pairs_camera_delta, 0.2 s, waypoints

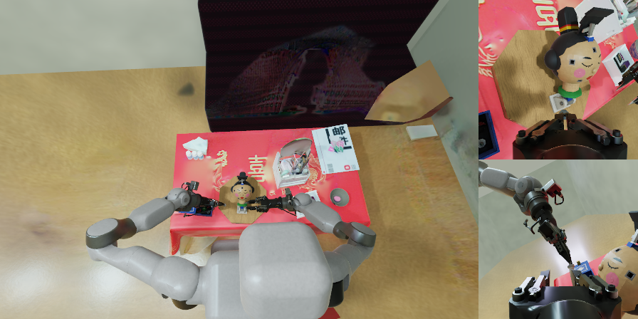R 37 244 1303, -99 8 7, 0 -66 75, 31. L -89 244 1342, 65 23 72, 73 6 -68, 4. Camera 1491, -2 -41 -91

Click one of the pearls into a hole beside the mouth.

R: position x=+0 y=-1 z=-1 grip=-1 | L: position x=+40 y=+1 z=-23 rotation rx=-0.4 ry=+9.8 rz=+0.2 grip=-4
